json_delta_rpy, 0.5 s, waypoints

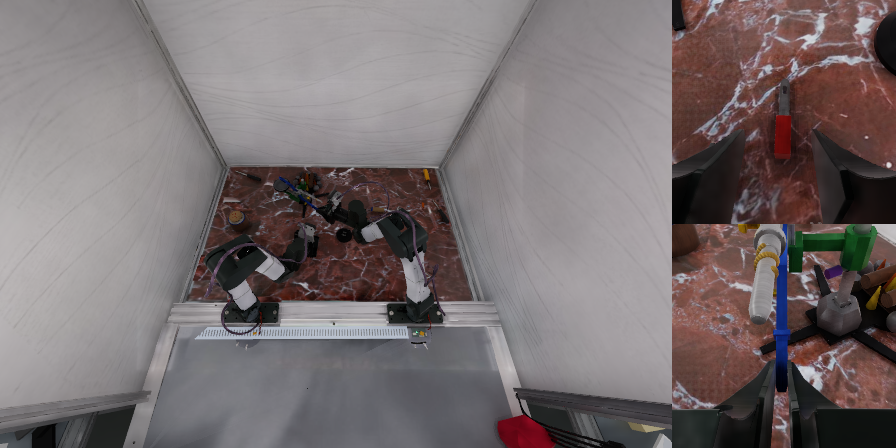R 410 63 96, 50 87 -6, 87 -49 3, 8. L 294 96 31, 87 -31 -38, -34 -94 -1, 45. Camera -178 4 964, 51 -1 -86, 0 -100 1

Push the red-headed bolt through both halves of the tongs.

{"right": {"position": {"x": 0.0, "y": 0.0, "z": -0.1}, "grip": 0.00}, "left": {"position": {"x": -0.9, "y": -3.5, "z": -12.1}, "rotation": {"roll": -0.1, "pitch": 0.5, "yaw": -1.6}, "grip": 0.51}}
